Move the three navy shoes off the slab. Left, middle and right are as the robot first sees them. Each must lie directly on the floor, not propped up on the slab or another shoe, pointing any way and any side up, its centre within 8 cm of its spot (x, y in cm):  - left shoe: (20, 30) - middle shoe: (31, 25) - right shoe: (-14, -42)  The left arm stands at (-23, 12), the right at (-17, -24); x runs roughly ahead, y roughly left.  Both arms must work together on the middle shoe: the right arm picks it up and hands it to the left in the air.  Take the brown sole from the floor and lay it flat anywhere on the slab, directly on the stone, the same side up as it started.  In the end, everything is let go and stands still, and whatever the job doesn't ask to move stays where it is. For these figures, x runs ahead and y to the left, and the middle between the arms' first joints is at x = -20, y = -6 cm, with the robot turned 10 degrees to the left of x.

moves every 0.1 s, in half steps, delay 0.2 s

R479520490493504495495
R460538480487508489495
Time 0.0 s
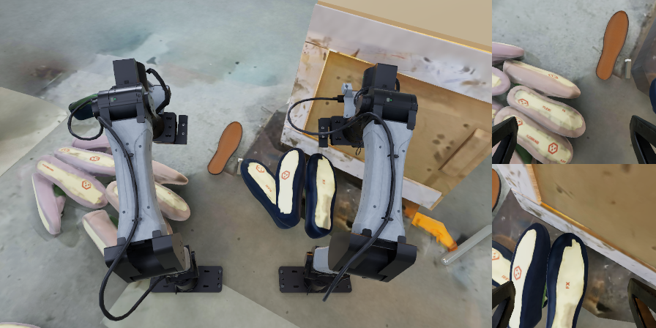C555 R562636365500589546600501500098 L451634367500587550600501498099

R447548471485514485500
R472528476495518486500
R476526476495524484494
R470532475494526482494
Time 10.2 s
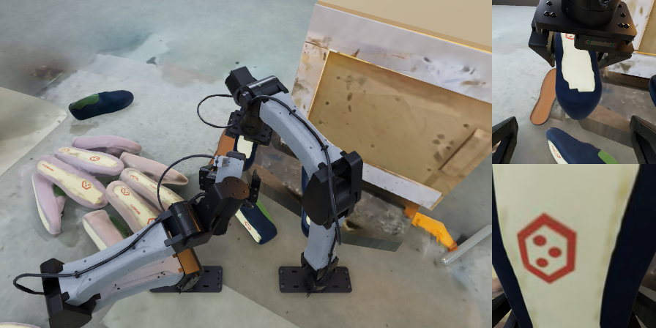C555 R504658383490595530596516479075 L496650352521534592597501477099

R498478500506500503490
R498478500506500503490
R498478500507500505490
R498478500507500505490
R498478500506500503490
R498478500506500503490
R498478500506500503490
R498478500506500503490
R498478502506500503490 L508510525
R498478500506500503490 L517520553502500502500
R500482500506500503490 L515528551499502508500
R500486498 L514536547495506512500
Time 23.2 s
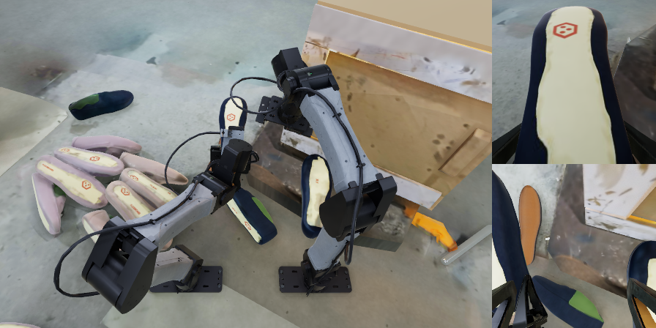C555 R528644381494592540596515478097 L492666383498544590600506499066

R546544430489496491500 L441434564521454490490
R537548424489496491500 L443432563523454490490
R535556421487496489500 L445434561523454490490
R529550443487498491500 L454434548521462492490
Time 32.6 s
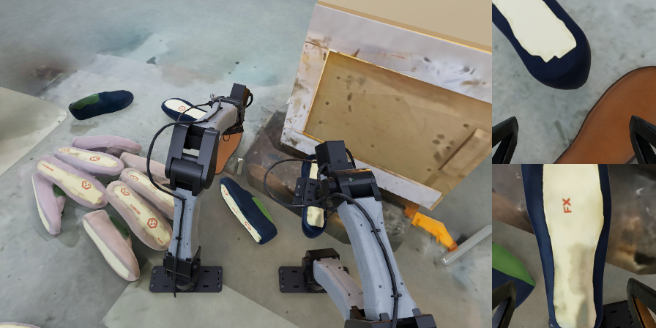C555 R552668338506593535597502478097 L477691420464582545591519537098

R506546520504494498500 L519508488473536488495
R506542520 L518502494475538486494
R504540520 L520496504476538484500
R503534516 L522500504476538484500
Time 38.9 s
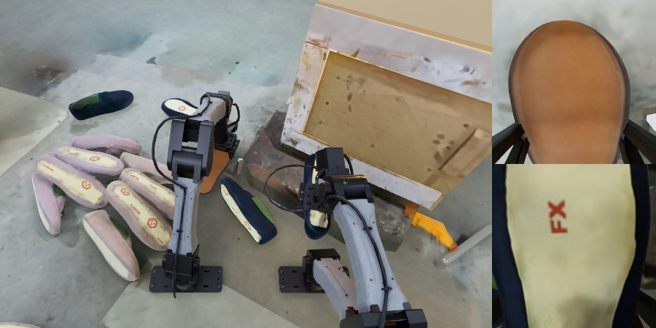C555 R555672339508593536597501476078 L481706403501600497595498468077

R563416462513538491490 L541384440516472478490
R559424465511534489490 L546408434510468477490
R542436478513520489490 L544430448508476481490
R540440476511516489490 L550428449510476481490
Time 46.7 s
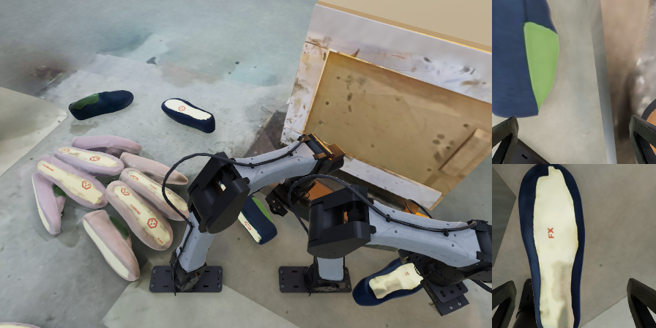C555 R606674287510599502533499406097 L528683344482598509572507569098

L432472498514512501500
L448472503514510499500
L461482510512506497500
L471490513512506497500
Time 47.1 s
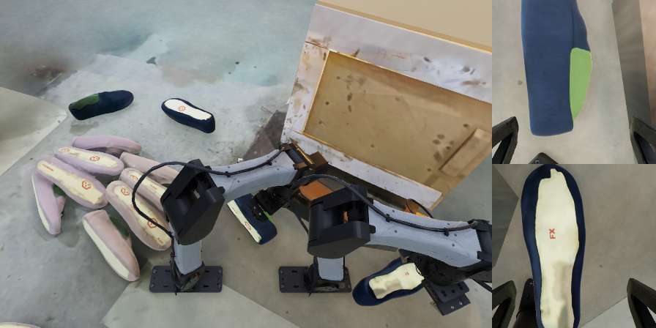C555 R606674288510599503534499406097 L517683341480597513575507566098

L475494514510504497500
L479492514510504497500
L481488516510502497500
L483486516510502495500
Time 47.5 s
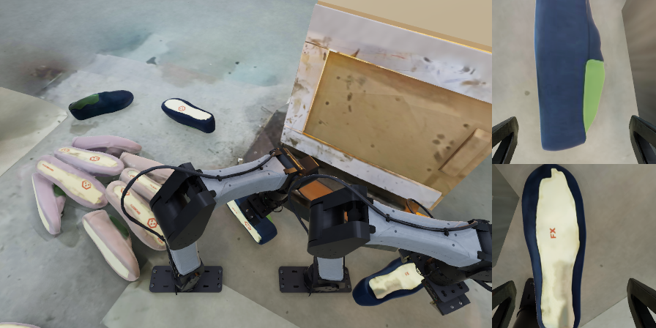C555 R606674288510599503534500406097 L513686341480597514576506564098

L485486515510502495500
L485486513510502495500
L487484513508502497500
L491478515508502495500
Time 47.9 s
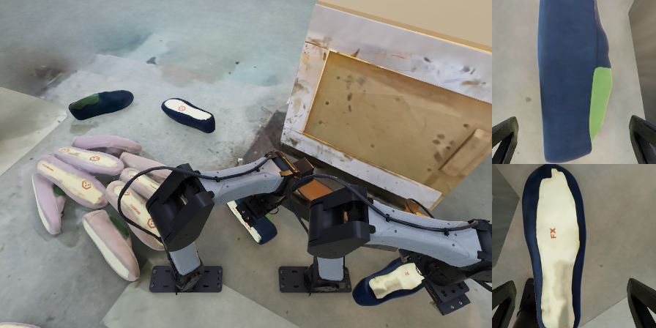C555 R606674288510599503534500406097 L511689341480597515577506564098

L495474514510502495500
L497474514510502495500
L497474514510500495500
L497474514510500495500
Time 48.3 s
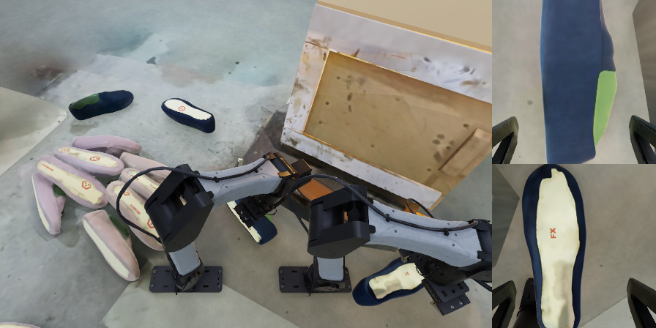C555 R606674288510599503534500406097 L510689341480597515577506563098

L497474514510502495500
L497474512508502495500
L499474512508500495500
L499474512508500495500
L499474514509500493500
L499474514509500493500
L499474512508500495500
L499474512508500495500
L496492522508500495500
L495510531509498493500
L487526531508498495500
L482536526
L484540524
L484542522
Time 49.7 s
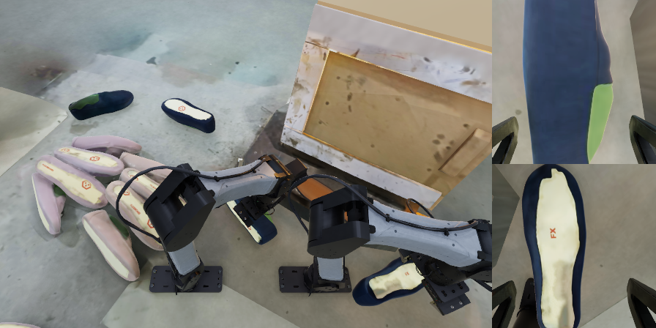C555 R606674288510599503534500406097 L510695344483597517576502565098

L486534519
L485524517
L491508515
L493496515
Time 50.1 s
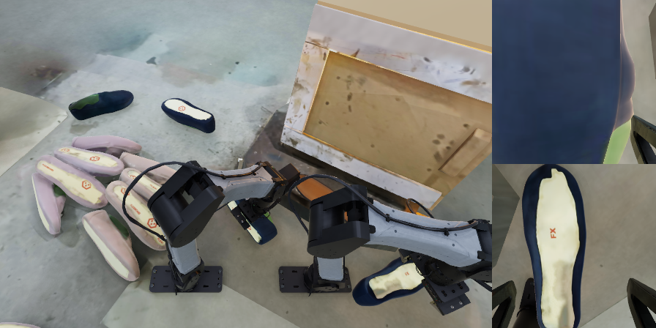C555 R606674288510599503534500406097 L508704345483597517576502565098

L497488514504502502460
L497488514504502502460
L497488514504500502460
L497488514504500502460
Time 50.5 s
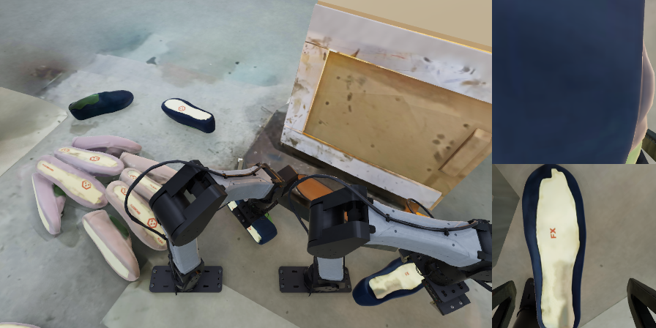C555 R606674288510599503534500406097 L507705345482597516576503565082

L497488514504500502460
L500452522510500499490
L503418528516500497490
L496396549521498492490
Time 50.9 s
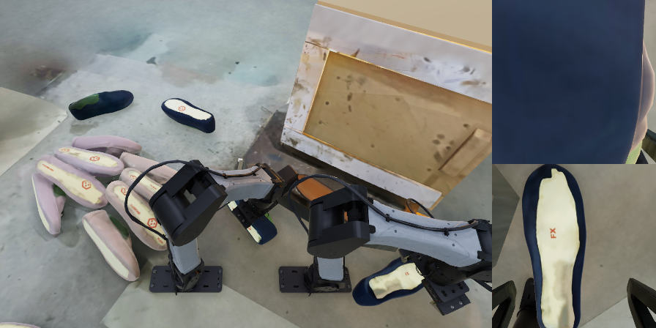C555 R606674288510599503534500406097 L507705345482597516576503564082

L497378577531498483490
L484382594535496483490
L466398595531498487490
L456414592528498494490
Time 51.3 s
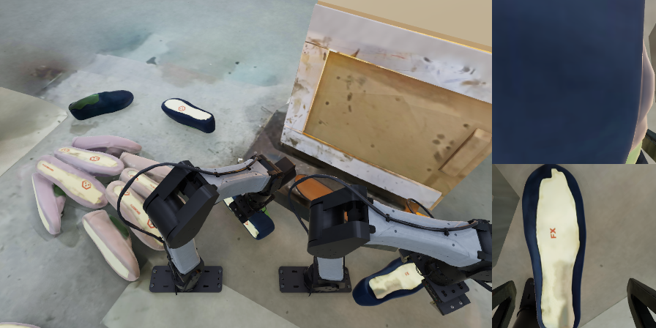C555 R606674288510599503534500406097 L504696350483597517574501567082

L450420593526498496490
L450418595526500494490
L448416597528500494490
L465422577526502496490
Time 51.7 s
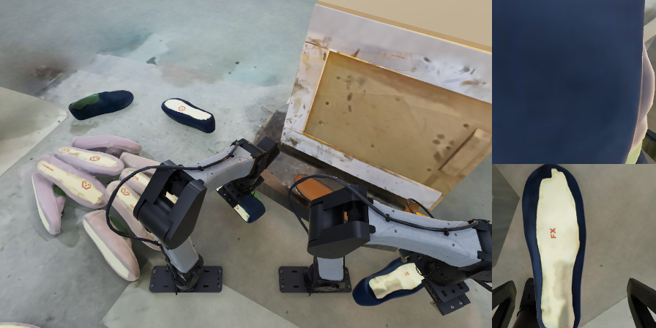C555 R606674288510599503534500406097 L495693360483597518570499571082

L467424577526502496490
L462424586526500496490
L448424597526498496490
L459432582524500498490
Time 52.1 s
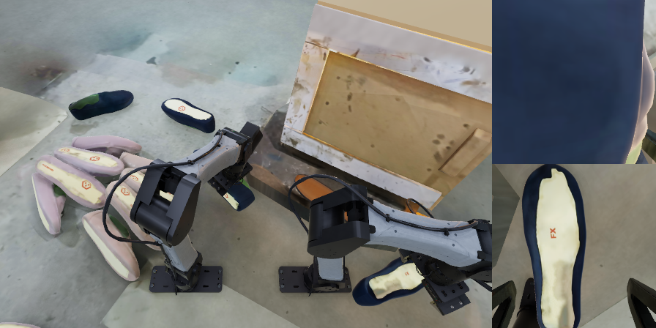C555 R606674288510599503534500406097 L487689368484597519568497573082

L461438578522500500490
L457438580522500500490
L444434591524496500490
L453434581524498502490
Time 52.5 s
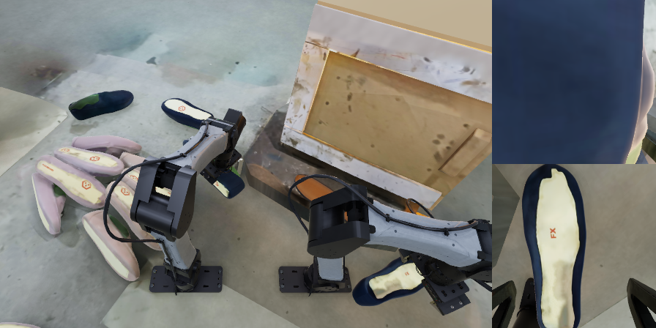C555 R606674288510599503534500406097 L479688376484597520566495575082

L453434579522498502490
L449434581522498504490
L436432590524494504490
L447434575525496506490
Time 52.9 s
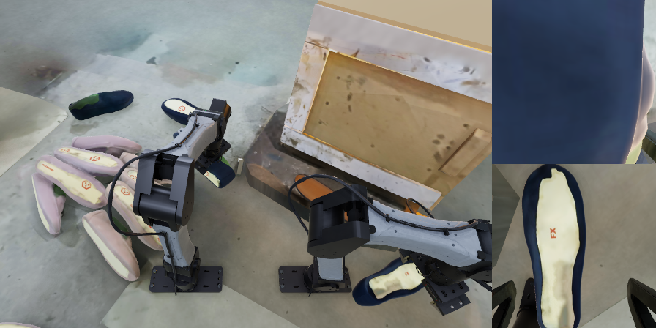C555 R606674288510599503534500406097 L471687385484596521563494577082

L445434577525496506490
L441432580525496508490
L428430589525492508490
L438432574525494508490
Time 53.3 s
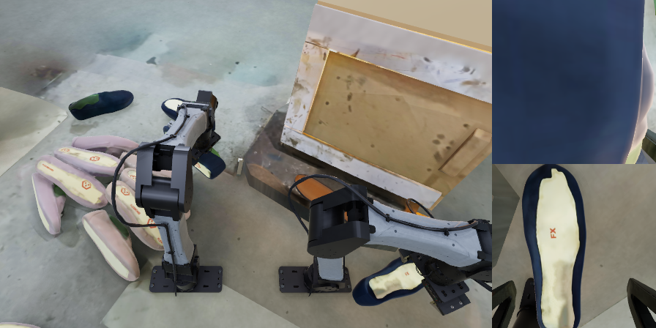C555 R606674288510599503534500406097 L463687393482596522560493580082

L438430574525494510490
L435430576525494512490
L424426587525492512490
L432428572523492512490
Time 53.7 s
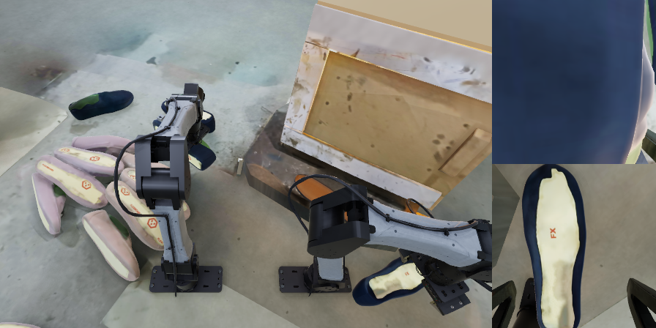C555 R606674288510599503534500406097 L454687401480595523556492582082

L432434570523492514490
L430440571523492514490
L434442568523494514490
L447466557521494514490
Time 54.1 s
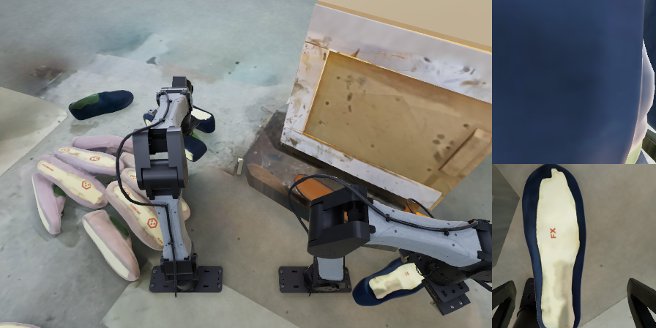C555 R606674288510599503534500406097 L446688409478595523552491585082

L462486548521498512490
L475478538519500510490
L483492516509500509490
L486506505503500506490
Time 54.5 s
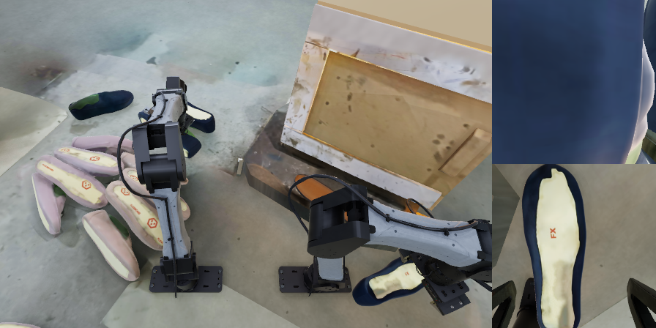C555 R606674288510599503534500406097 L441694414476593527551489585082

L490520501498500504490
L494530497492500501490
L494518499496500500490
L491490509502500502517
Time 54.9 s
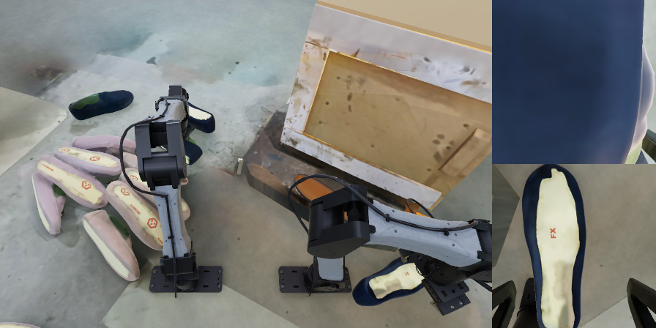C555 R606674288510599503534500406097 L441704411477596519551495586082

L493486507504502504518
L493486509504502504515
L493486507
L493486507
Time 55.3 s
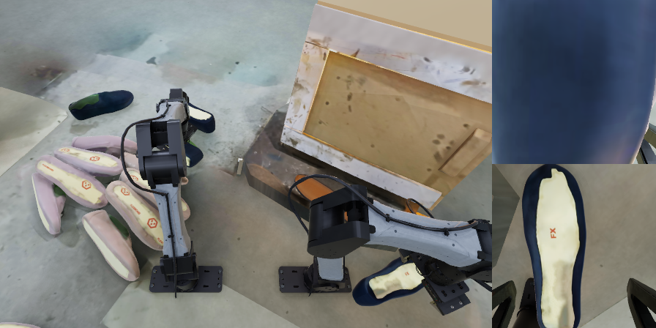C555 R606674288510599503534500406097 L441704411478596519551495586098

L493486507
L498438500505500506500
L504392496507500509500
L508344501513500513500
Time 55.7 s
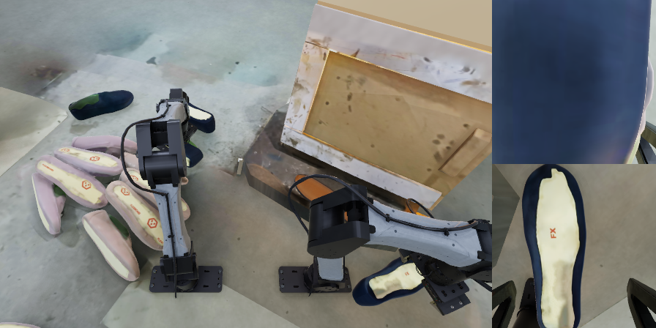C555 R606674288510599503534500406097 L441705411478596518551496586098

L503354514521498512500
L506334520527498514500
L503376514521498510500
L505408516519498506500
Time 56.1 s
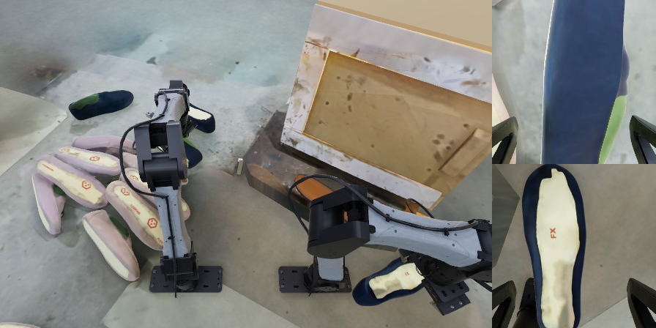C555 R606674288510599503534500406097 L442691408474595516551500586098

L505436516516498505500
L505446512514498503500
L505446512514500503500
L505446512514500503500
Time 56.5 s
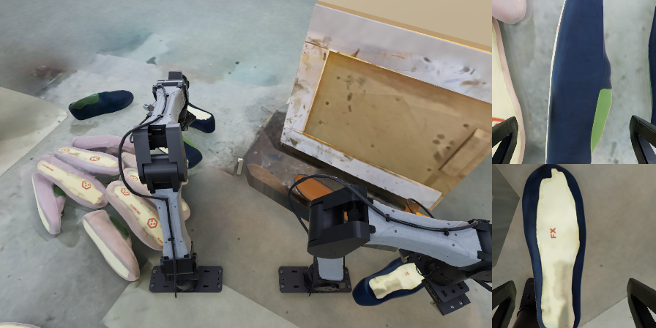C555 R606674288510599503534500406097 L442686408473595517551500586098

L505446512514500503500
L505446512514500503500
L505446512514500503500
L505446512514500503500
L505450512514500503500
L503464508510500503500
L500482504
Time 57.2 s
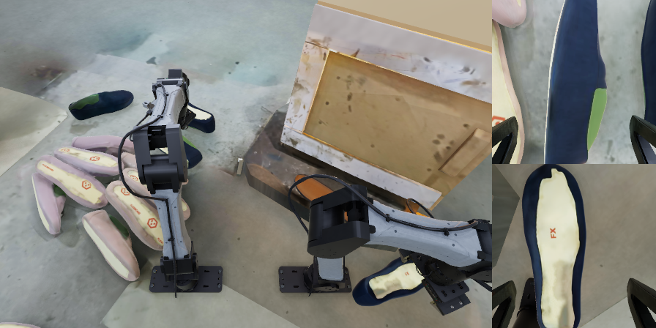C555 R606674288510599503534500406097 L442681409472594521551496586098

L500496500
hold
hold
hold
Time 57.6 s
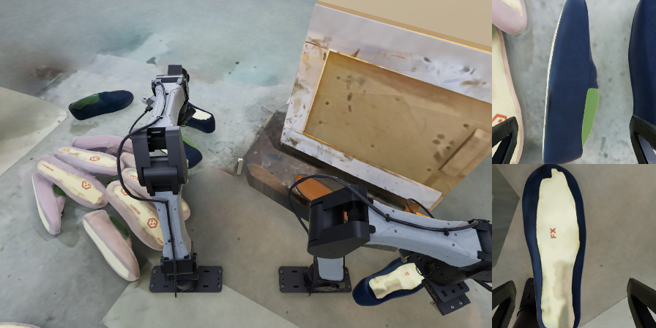C555 R606674288510599503534500406097 L442679410471593522551495586098

hold
hold
hold
hold
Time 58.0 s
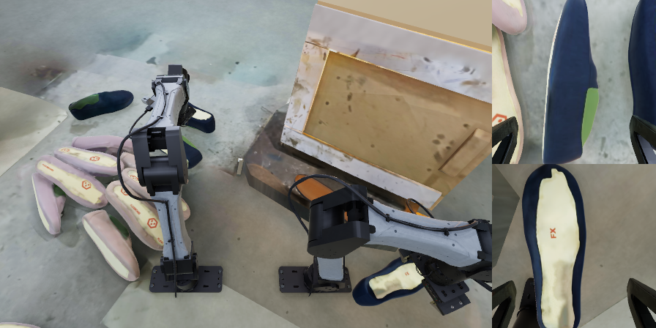C555 R606674288510599503534500406097 L442679410471593523551495586098

hold
hold
hold
hold
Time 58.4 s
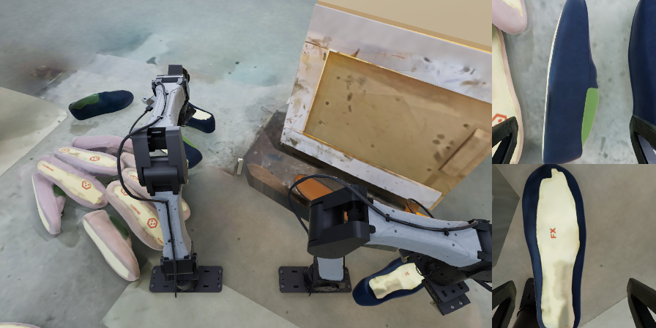C555 R606674288510599503534500406097 L442679410471593522551495586098

hold
hold
hold
hold
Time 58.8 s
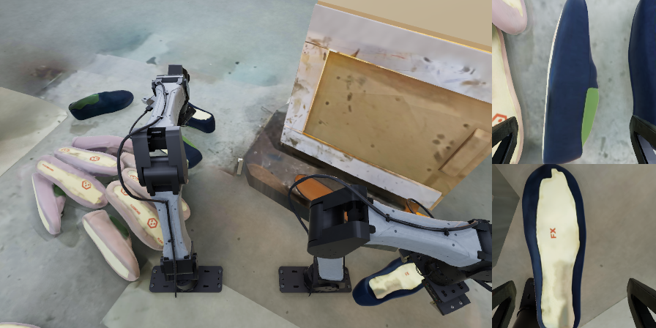C555 R606674288510599503534500406097 L442679410471593522551495586098

done
